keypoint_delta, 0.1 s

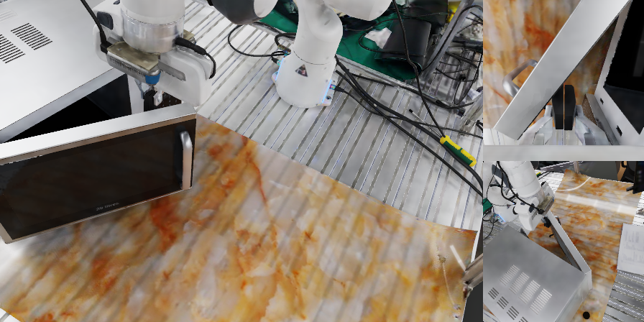R -91 535 500, -5 100 -7, -88 -1 48, 0. Camera 784, 10 79 61, 99 -13 0

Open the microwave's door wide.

R519499466497500491498500492
